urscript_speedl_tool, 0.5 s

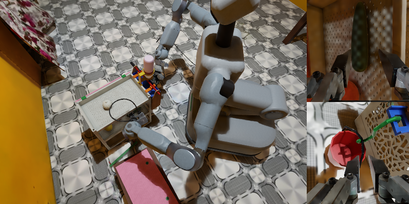R 0 1187 803, -23 71 -67, -81 -52 -27, 15. L -144 1128 544, -11 73 67, 46 64 -62, 39. Camera 1366, 0 87 50, 100 0 0

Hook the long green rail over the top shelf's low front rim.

speedl(in_tool([0.000, 0.000, 0.000, 0.00, 0.00, 0.00]), a=5) # right
rq_move(216) # right
speedl(in_tool([0.001, -0.001, -0.126, 0.00, 0.00, 0.00]), a=5) # left
rq_move(153) # left
